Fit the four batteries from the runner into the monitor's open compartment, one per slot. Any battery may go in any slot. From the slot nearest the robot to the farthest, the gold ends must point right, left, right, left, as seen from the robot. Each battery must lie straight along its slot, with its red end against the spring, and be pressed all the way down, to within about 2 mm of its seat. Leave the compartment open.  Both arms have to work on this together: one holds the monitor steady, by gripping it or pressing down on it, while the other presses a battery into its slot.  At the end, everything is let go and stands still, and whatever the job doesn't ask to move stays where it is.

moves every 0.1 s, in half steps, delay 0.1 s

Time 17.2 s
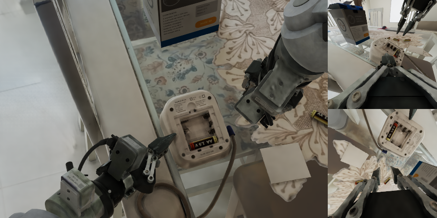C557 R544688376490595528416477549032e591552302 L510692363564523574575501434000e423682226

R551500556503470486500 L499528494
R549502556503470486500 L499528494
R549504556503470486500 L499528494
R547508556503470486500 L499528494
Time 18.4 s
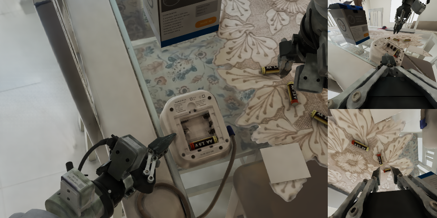C557 R562694393497597525400497500032e592561311 L510692363564523574575501434000e423682226

R509510513502494498500 L499528494
R509510511502492498500 L499528494
R507510513502492496500 L499528494
R505506512 L499528494
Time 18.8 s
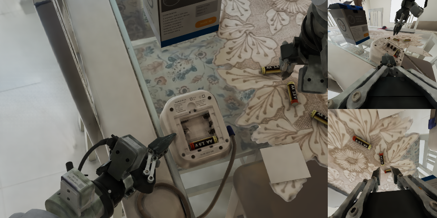C557 R563696394498597525400500494032e592563312 L510692363564523574575501434000e423682226

R503500510 L499528494
R501496508 L499528494
R501494508 L499528494
R501494508 L499528494
R501496508 L499528494
R501498506 L499528494
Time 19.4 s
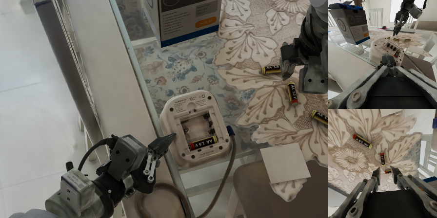C557 R563697395498597526400500494032e591563313 L510692363564523574575501434000e423682226

L499528494
L499528494
L499528494
R504514500 L499528494
R506524497 L499528494
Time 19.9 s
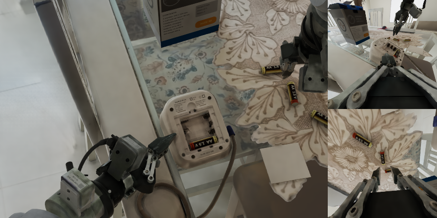C557 R563697396498596526400500494032e591564313 L510692363564523574575501434000e423682226

R508530495 L499528494
R505528493 L499528494
R503520494 L499528494
R504516496 L499528494
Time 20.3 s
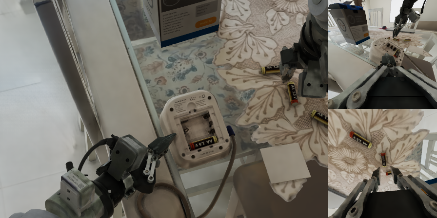C557 R564701396499596526400500494032e591566315 L510692363564523574575501434000e423682226

R502516496 L499528494
R502520496 L499528494
R502518496 L499528494
R500514498 L499528494
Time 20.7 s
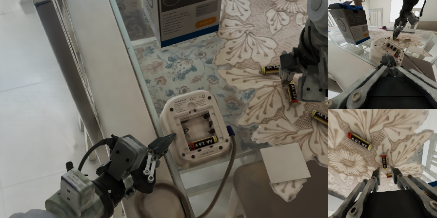C557 R565704395499596526400500494032e591567316 L510692363564523574575501434000e423682226

R500510498 L499528494
R500506500 L499528494
R500504498 L499528494
R500502498500500502468 L499528494
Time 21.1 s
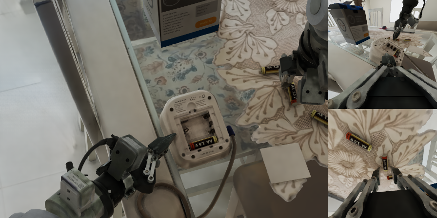C557 R565705395499597526400500494032e591567316 L510692363564523574575501434000e423682226

R500502498500500502468 L499528494
R500502496500500500477 L499528494
R500502498500500500488e492498501 L499528494
R500502498500500500488 L499528494
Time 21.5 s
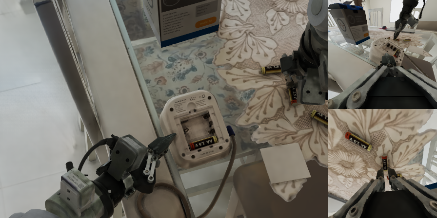C557 R565705396498596527400500494013e591567316 L510692363564523574575501434000e423682226

R500502498500500500488 L499528494
L499528494
L499528494
L499528494
L499528494
L499528494
L499528494
R500476498 L499528494
R500450498 L499528494
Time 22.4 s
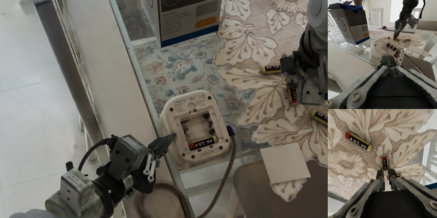C557 R565704394498597526400500494013e591566315 L510692363564523574575501434000e423682226

R494438503500484502490 L499528494
R490442503500468502490 L499528494
R485456493500464504490 L499528494
R475460486501464506490 L499528494
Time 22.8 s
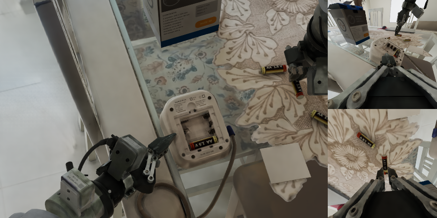C557 R563695393493597524403499475013e594562311 L510692363564523574575501434000e423682226

R466466479503464506490e506478479 L499528494
R464470479503464506490e496476478 L499528494
R470476477504462504490 L499528494
R470480479504464504490 L499528494
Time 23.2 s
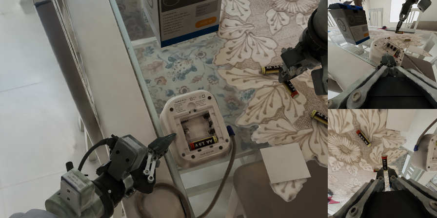C557 R557690388483596522413496450013e596558308 L510692363564523574575501434000e423682226

R466482475505464506490e497484484 L499528494
R460482476507462507490e489482485 L499528494
R468486475509464505490 L499528494
R468490475509464505490 L499528494
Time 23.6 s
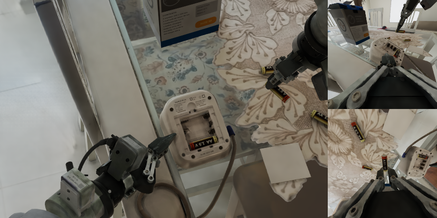C557 R549687381473594519433495426013e597556305 L510692363564523574575501434000e423682226

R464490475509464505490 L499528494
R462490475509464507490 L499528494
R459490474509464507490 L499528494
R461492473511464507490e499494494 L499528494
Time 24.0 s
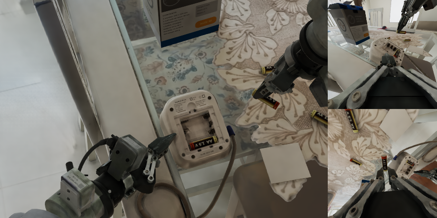C557 R543686376465592517451497413005e598555304 L510692363564523574575501434000e423682226

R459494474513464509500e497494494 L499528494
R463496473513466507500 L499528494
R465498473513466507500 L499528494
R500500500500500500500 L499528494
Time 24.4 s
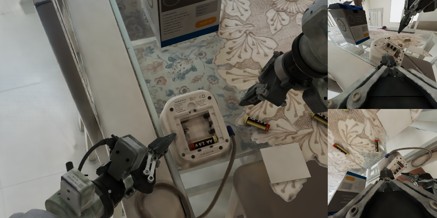C557 R535686371456589514475504403000e598554303 L510692363564523574575501434000e423682226

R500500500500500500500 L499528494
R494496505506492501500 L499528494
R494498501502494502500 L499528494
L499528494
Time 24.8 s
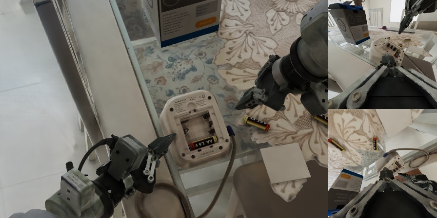C557 R535686370456589514476503403000e598554303 L510692363564523574575501434000e423682226

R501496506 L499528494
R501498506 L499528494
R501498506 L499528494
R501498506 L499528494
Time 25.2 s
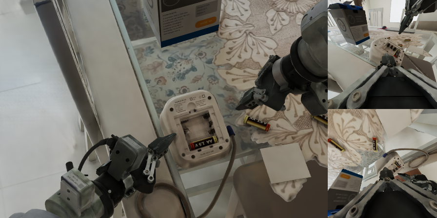C557 R535686370456589514476503403000e598554303 L510692363564523574575501434000e423682226

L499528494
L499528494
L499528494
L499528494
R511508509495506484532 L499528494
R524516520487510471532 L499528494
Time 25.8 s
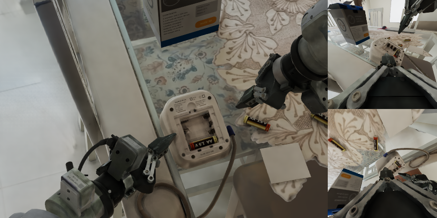C557 R537687371460591513474502404004e595555304 L510692363564523574575501434000e423682226

R522522524487508465527 L499528494
R520526524487508467511 L499528494
R509518515492506479500 L499528494
R505516514495506484500e478520520 L499528494
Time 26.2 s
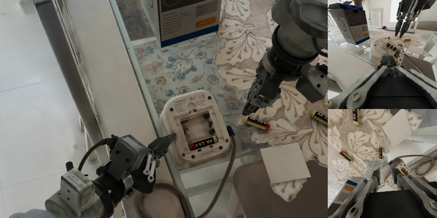C557 R540690375480598507469500405032e583557308 L510692363564523574575501434000e423682226

R509518507494506482500e484522522 L499528494
R503518506495504484500 L499528494
R503516506495502486500 L499528494
R503512506495502490500 L499528494
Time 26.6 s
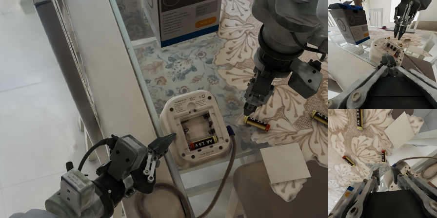C557 R542694376491600503465500406032e578560311 L510692363564523574575501434000e423682226

R504512504497504490500 L499528494
R504514504497504488500 L499528494
R502514502495504486500 L499528494
R502510502497502492500 L499528494
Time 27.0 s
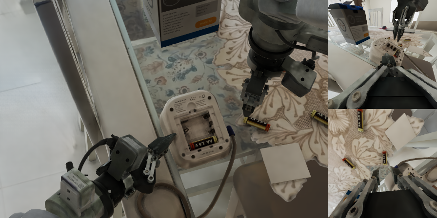C557 R542696376498600500463499407032e574562312 L510692363564523574575501434000e423682226

R502504502e500504504 L499528494
L499528494
L499528494
L499528494
